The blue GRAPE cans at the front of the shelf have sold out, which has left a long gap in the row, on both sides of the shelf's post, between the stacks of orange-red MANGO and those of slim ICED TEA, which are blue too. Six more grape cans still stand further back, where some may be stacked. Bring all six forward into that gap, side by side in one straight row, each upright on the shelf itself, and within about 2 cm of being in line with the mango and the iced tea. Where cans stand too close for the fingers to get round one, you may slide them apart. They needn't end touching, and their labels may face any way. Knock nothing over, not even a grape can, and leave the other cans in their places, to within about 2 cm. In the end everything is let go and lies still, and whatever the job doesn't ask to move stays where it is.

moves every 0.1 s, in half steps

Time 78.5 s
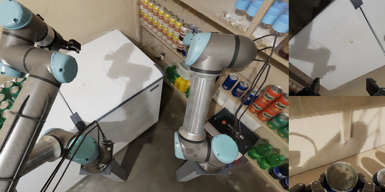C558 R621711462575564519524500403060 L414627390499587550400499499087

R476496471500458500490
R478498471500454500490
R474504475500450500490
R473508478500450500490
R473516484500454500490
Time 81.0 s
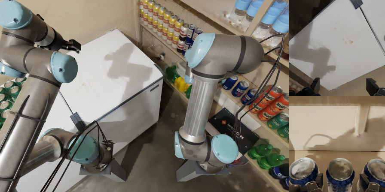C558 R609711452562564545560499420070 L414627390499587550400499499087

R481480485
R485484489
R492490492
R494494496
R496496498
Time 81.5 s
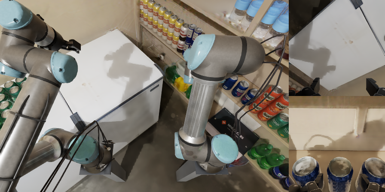C558 R607709451562564545560499420070 L414627390499587550400499499087

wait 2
R496498498
R490496499500502504500
R478490495498506506500
R463484490497512510500
R449476485497516514500
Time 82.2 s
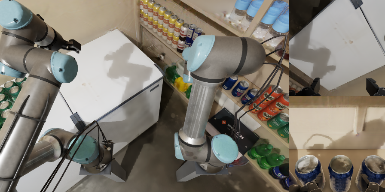C558 R604708450561566543558500418070 L414627390499587550400499499087

R437468478495522516500
R426460468495524518500
R419450457493528516500
R415442447493530516500
R416436437493532512500
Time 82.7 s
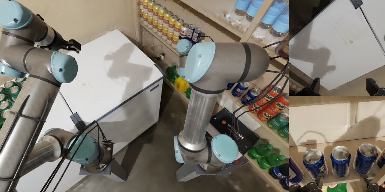C558 R593702444560573533547502412070 L414627390499587550400499499087

R420432429493532510500
R425430424492530506500
R433432424494528504500
R444438429494524502500
R454446439496520502500
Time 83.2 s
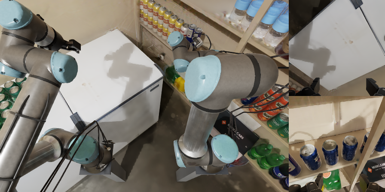C558 R582692433561576521533500405070 L414627390499587550400499499087

R467458454498514500500
R480472471498510500500
R489484485
R496492492
R498496498
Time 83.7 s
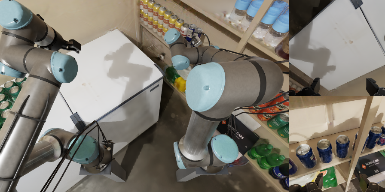C558 R579688429562576517528499404070 L414627390499587550400499499087

hold
hold
hold
hold
hold
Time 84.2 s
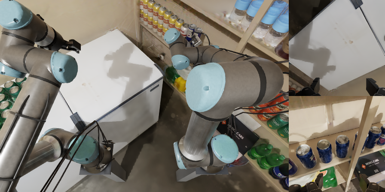C558 R579688429562576517527499404070 L414627390499587550400499499087

hold
hold
hold
hold
hold
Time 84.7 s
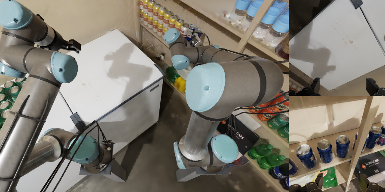C558 R579688429562576517527499404070 L414627390499587550400499499087

hold
hold
hold
hold
hold
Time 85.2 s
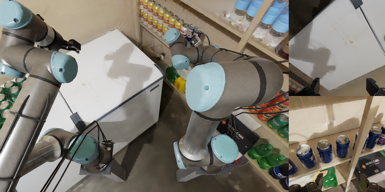C558 R579688429562576517527499404070 L414627390499587550400499499087

done
